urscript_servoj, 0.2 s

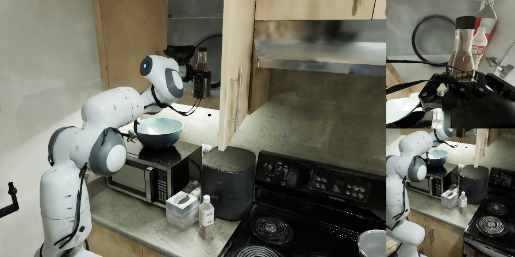R joints 1 2 -2 -87 -33 164 -147, 763 -6 744, 96 -17 -22, -17 -98 4, 68. Camera -381 -558 965, 83 44 -35, 46 -89 0
servoj([0.0142, 0.0385, -0.0338, -1.5252, -0.5837, 2.8627, -2.5593])
rq_move(60)

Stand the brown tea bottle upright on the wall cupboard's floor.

servoj([0.0330, 0.0240, -0.0323, -1.5012, -0.5336, 2.8804, -2.5744])
rq_move(174)
